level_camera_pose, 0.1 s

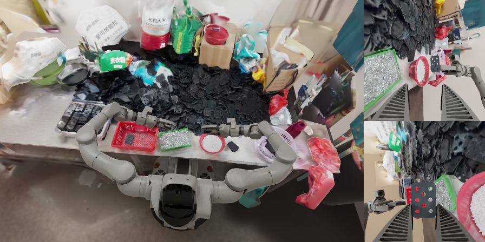R 166 1163 677, -88 40 25, 38 91 -15, 50. L -65 1122 680, 91 42 -2, 42 -90 -9, 70. Camera 1346, 1 84 54, 100 -1 0
R542791419412540525538591485050 L484781420591542498542410491070

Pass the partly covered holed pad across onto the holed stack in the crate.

R531788411405518524517598492046 L495781417597523492523403494072
